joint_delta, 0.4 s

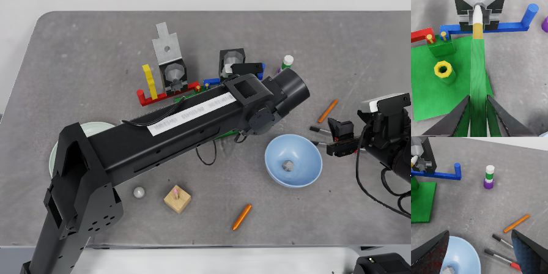R joints 4 44 41 -29 -10 -6, 285 -261 219, 80 21 -57, 26 -97 1, 60. L joints -57 125 114 -56 -33 -55, 359 -64 150, 63 4 -77, 7 -100 1, 14. Camera -9 14 713, 46 -1 -89, -1 -100 0

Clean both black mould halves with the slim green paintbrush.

R500500500500500500501 L500501473533505503486
